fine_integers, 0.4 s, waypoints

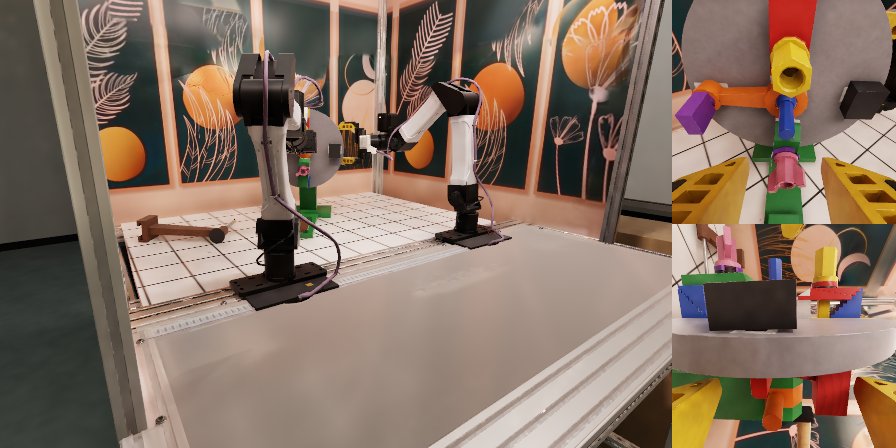R 399 -115 261, 34 94 -2, 0 2 100, 90. L 331 72 262, 79 -55 -26, -56 -83 2, 47. Camera -667 608 328, 80 -54 -26, -55 -83 0
39944,-11538,26082,3550,20525,20067,9048,33067,7204,26163,21410,-6451,16301,4747

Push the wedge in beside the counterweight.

40610,-11131,26825,3641,20520,20056,9158,33084,7224,26161,21411,-6451,16300,4792
